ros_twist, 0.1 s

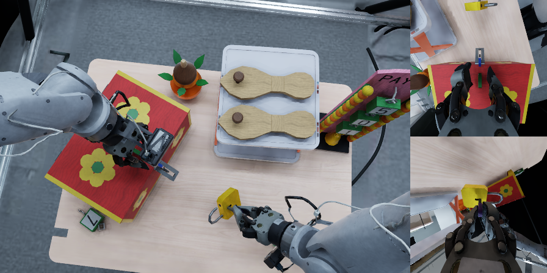R 257 -74 120, 29 71 -64, -68 63 38, 8. L 349 141 203, -21 -50 -84, -92 39 -1, 32. Camera 230 0 943, 24 3 -97, 12 -99 0

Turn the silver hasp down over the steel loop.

right_twist: {linear: {x: 0.000, y: 0.000, z: 0.000}, angular: {x: 0.00, y: 0.00, z: 0.00}}
right_gripper: {position: 0.000}
left_twist: {linear: {x: -0.016, y: -0.009, z: -0.011}, angular: {x: 0.00, y: 0.02, z: -0.02}}
left_gripper: {position: 0.031}
